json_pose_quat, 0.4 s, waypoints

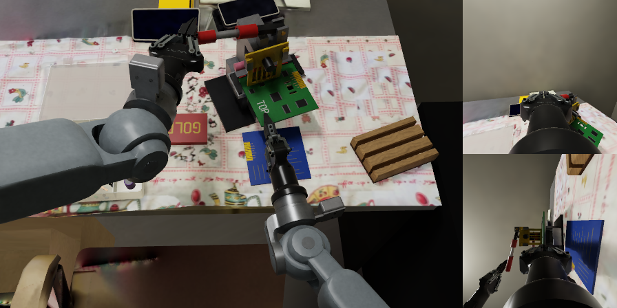R 616 -94 83, 99 13 -1, -1 1 -100, 4. L 705 38 274, 94 -30 -17, -30 -95 1, 4. Camera 111 13 876, 47 -3 -88, -7 -100 0
{"right": {"position": [0.616, -0.094, 0.083], "rotation": [0.533, -0.532, 0.469, -0.462], "gripper": 0.004}, "left": {"position": [0.705, 0.038, 0.274], "rotation": [0.101, 0.758, -0.114, 0.635], "gripper": 0.004}}

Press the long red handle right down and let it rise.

{"right": {"position": [0.621, -0.093, 0.084], "rotation": [0.533, -0.529, 0.468, -0.466], "gripper": 0.000}, "left": {"rotation": [0.101, 0.759, -0.120, 0.631], "gripper": 0.003}}
